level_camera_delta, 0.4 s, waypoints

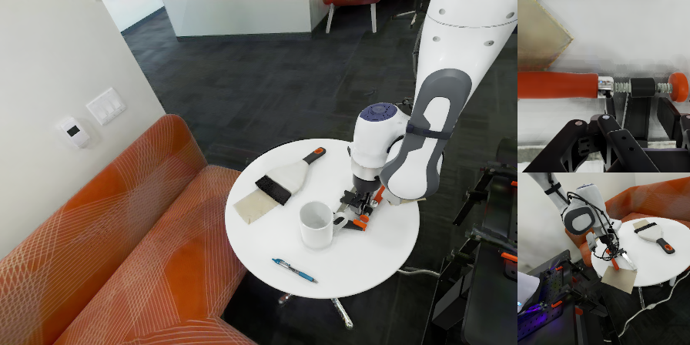R 178 701 462, -1 100 0, -65 -1 -76, 46. Camera 718, -15 72 68, 98 20 0

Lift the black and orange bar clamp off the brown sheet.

R501498499500500499457
